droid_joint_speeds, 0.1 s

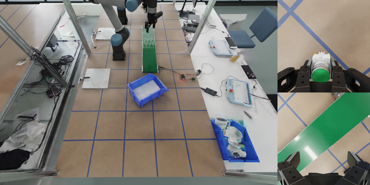R joints -204 -117 115 -90 -91 18, 336 -356 326, 2 -3 -100, -67 -74 1, 85. L joints -172 -91 138 -137 -90 -36, 334 532 65, -1 0 -100, 69 -72 0, 28. Camera 216 -1420 996, 0 50 -86, 100 -1 0

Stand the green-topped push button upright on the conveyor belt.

[0.00, 0.00, 0.00, 0.00, 0.00, 0.00, 0.00, 0.01, -0.16, -0.08, 0.23, 0.00, 0.01, 1.00]
